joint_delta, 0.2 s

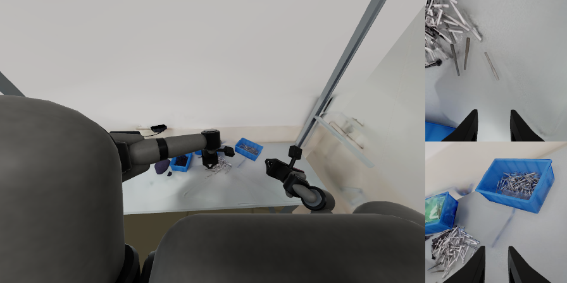R joints 43 17 11 -149 47 43 10, 437 -183 178, 87 19 -46, -7 -87 -49, 16. L joints -43 28 -68 -98 -14 64 -57, 467 75 113, 1 0 -100, -99 -13 -1, 23. Torso joints 708. Base. Camera 65 59 686, 70 0 -71, 0 -100 0

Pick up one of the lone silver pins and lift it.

R500500500500500500500501 L568473553547500539552493 B500500500
